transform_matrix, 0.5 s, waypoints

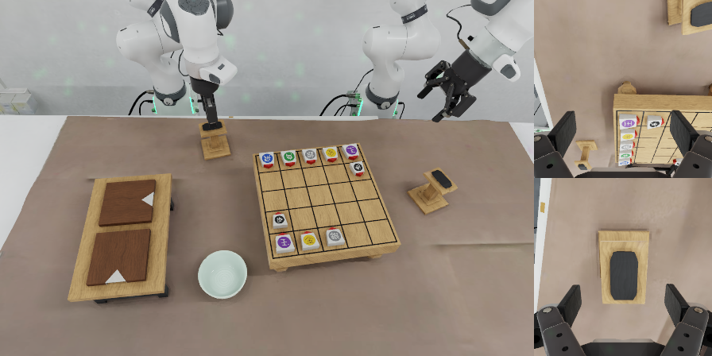R 297 -211 142, 0 0 -100, 96 27 0, 80. L 374 376 254, 6 -42 -90, 99 17 -1, 87. Camera 1052 -54 873, -59 1 -81, 0 100 2
right matrix: -0.268 0.963 0.000 0.297 0.963 0.268 -0.002 -0.211 -0.002 0.000 -1.000 0.142; gripper: 0.080
left matrix: -0.157 0.986 0.064 0.374 0.890 0.169 -0.423 0.376 -0.428 -0.009 -0.904 0.254; gripper: 0.087

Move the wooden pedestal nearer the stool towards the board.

right matrix: -0.261 0.965 -0.001 0.300 0.965 0.261 -0.003 -0.211 -0.002 -0.001 -1.000 0.093
left matrix: -0.157 0.986 0.064 0.374 0.890 0.169 -0.425 0.376 -0.429 -0.010 -0.903 0.254; gripper: 0.088
